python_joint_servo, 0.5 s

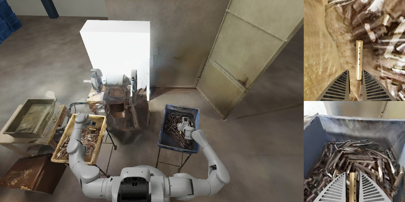R joints -47 -66 -2 -116 105 -52 -50, 572 -373 823, 64 -4 -77, -7 -100 0, 29. L joints -3 48 52 -41 42 -15 -61, 622 562 688, 23 22 -95, -96 18 -20, 28. Camera -105 -52 2024, 63 -3 -78, -2 -100 2
right.servo_j([-0.818, -1.154, -0.039, -2.028, 1.841, -0.905, -0.866])
right.gripper.move(0.029)
left.servo_j([-0.050, 0.830, 0.907, -0.715, 0.728, -0.256, -1.062])
left.gripper.move(0.028)

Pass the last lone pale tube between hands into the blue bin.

right.servo_j([-1.117, -1.191, 0.283, -2.202, 1.800, -0.851, -0.783])
right.gripper.move(0.039)
left.servo_j([-0.017, 0.829, 0.903, -0.708, 0.724, -0.246, -1.019])
left.gripper.move(0.019)
